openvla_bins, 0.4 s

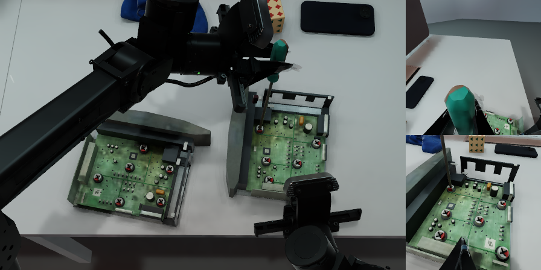R 159 91 814, -12 -66 74, 99 -13 4, 0. L 111 -108 674, 96 0 29, 12 91 -40, 20. Camera 847, -2 -38 -93

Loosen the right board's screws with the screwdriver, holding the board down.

128 128 128 128 127 128 0 128 130 134 127 117 102 0
